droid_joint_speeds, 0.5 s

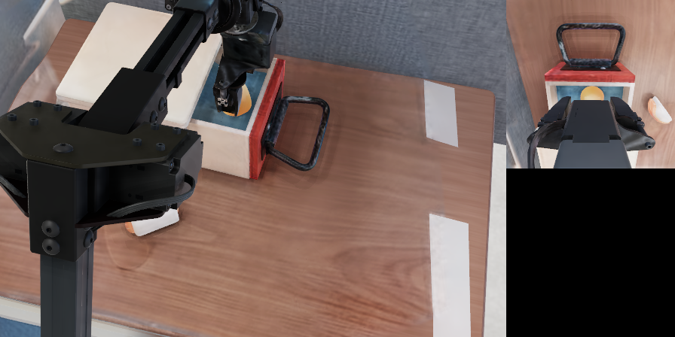R joints 0 32 -18 3 73 92, 426 5 96, 1 0 -100, -100 3 -1, 50. Camera 13 -118 612, 51 13 -85, 25 -97 0

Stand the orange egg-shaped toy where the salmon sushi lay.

[0.00, -0.02, 0.04, -0.01, -0.04, 0.02, 1.00]
